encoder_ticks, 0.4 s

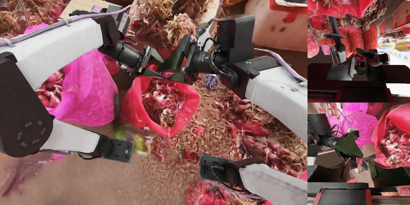R joints 23 85 50 -6 -44 50, 270 33 472, 23 85 -47, 3 -49 -87, 60. L joints -7 96 65 -55 50 -83, 273 44 464, -5 -77 -64, 97 -20 16, 32. Camera 59 4 871, 26 13 -96, 17 -98 -8
2310,3013,2618,1979,1545,2618,60,1970,3140,2782,1422,2618,1109,32

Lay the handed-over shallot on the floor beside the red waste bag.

2309,3013,2624,1981,1565,2619,55,1970,3140,2782,1422,2617,1109,0
